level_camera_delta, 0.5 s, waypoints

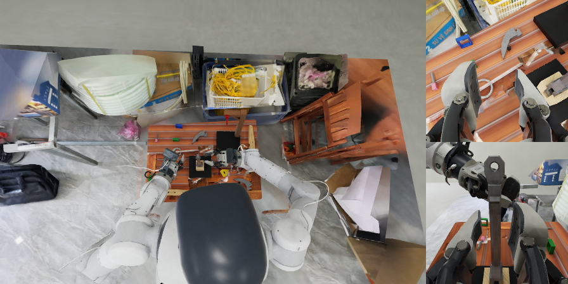R -33 1107 271, -96 -27 -3, -3 0 100, 29. L -163 1134 297, 35 41 84, 90 11 -43, 38. Camera 1325, 0 95 30, 100 0 0

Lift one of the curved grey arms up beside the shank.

R504501500500500500501 L551590613445518530501
